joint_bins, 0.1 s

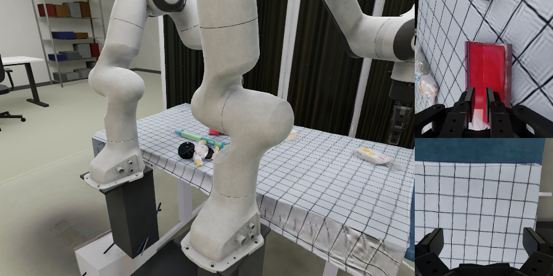R joints -5 -13 -32 -139 -9 128 10, 371 -524 235, 0 0 -100, -100 -9 0, 85. L joints -4 21 -15 -140 105 134 -107, 510 183 49, 59 49 -65, -51 -40 -76, 14. Camera -482 -571 520, 70 60 -39, 65 -76 0

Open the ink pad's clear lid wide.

128 128 128 128 128 128 128 255 129 128 129 129 128 129 129 42
